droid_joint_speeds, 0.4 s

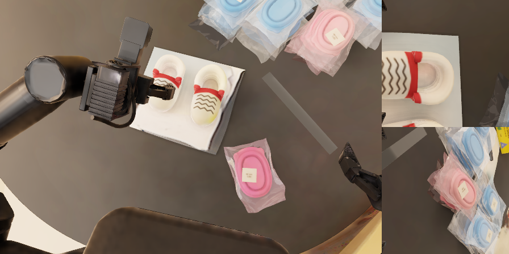R joints 22 -8 -29 -153 10 68 52, 371 -335 178, 78 21 -59, 25 -97 -1, 103. L joints -16 48 -24 -129 122 49 89, 376 189 120, 41 -1 -91, -3 -100 0, 103. Camera 164 12 824, 18 6 -98, 30 -95 0

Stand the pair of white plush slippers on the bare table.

[0.00, 0.00, 0.00, 0.00, 0.00, 0.00, 0.00, 0.00, -0.32, 0.03, -0.46, 0.08, 0.02, -0.27, 0.00, 0.00]
